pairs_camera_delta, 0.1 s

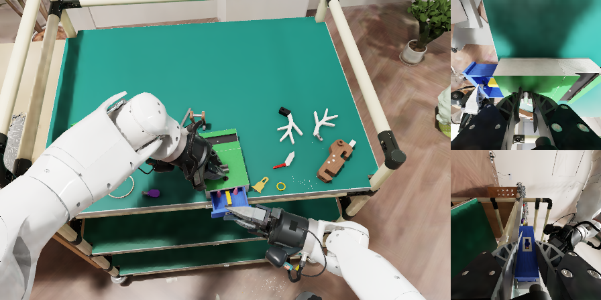R 8 135 764, -95 -28 15, 1 -51 -86, 28. L -7 40 778, 57 32 75, -18 -85 50, 17. Camera 746, 1 -51 -86

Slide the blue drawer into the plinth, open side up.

R: position x=+0 y=-3 z=+2 rotation rx=+0.0 ry=+0.0 rz=+0.0 grip=-28 | L: position x=+1 y=+2 z=+0 rotation rx=-0.3 ry=+0.2 rz=+0.1 grip=-17
